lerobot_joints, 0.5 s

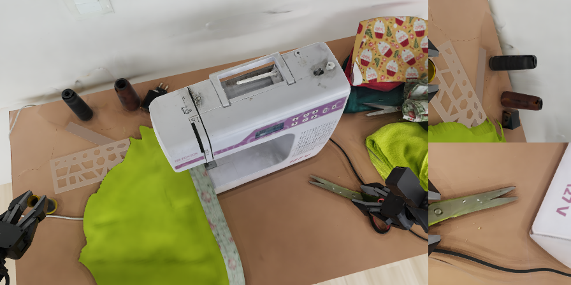R joints 30 -37 -14 -119 7 32 60, 299 -333 23, 32 45 -83, 82 -58 0, 37. L joints 54 16 36 -118 24 4 -34, 244 430 84, 87 -21 -44, -23 -97 0, 29. Camera 164 25 808, 31 2 -95, 5 -100 0
{"right_j1.pos": 29.9, "right_j2.pos": -36.7, "right_j3.pos": -14.1, "right_j4.pos": -119.4, "right_j5.pos": 7.5, "right_j6.pos": 32.1, "right_j7.pos": 60.3, "right_grip.pos": 35, "left_j1.pos": 53.6, "left_j2.pos": 15.6, "left_j3.pos": 36.5, "left_j4.pos": -118.2, "left_j5.pos": 24.3, "left_j6.pos": 4.4, "left_j7.pos": -34.4, "left_grip.pos": 28}

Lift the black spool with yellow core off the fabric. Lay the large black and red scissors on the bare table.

{"right_j1.pos": 30.7, "right_j2.pos": -37.7, "right_j3.pos": -17.0, "right_j4.pos": -124.2, "right_j5.pos": 6.7, "right_j6.pos": 36.4, "right_j7.pos": 62.8, "right_grip.pos": 0, "left_j1.pos": 59.0, "left_j2.pos": 17.6, "left_j3.pos": 38.4, "left_j4.pos": -121.6, "left_j5.pos": 28.6, "left_j6.pos": 3.3, "left_j7.pos": -32.2, "left_grip.pos": 0}
